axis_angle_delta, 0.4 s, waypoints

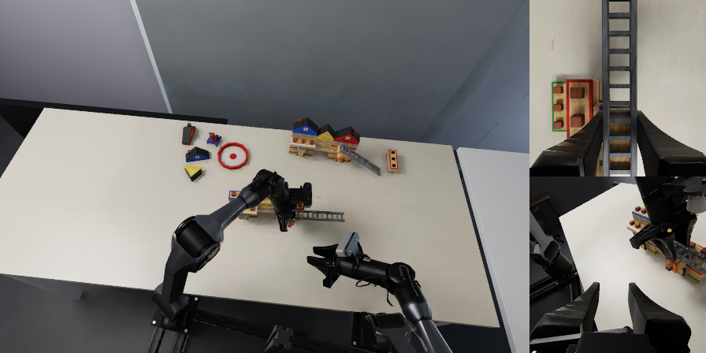R 149 -90 215, 31 86 -41, 81 -46 -37, 32. L 307 -24 122, 1 -35 -94, -100 -5 0, 31. Camera -120 43 1056, 51 3 -86, 10 -99 3

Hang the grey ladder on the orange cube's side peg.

right position: 0.0 0.0 0.0
left position: 0.2 0.6 -2.6; rotation: 0.87 0.46 0.17 2.2; gripper: 2.0
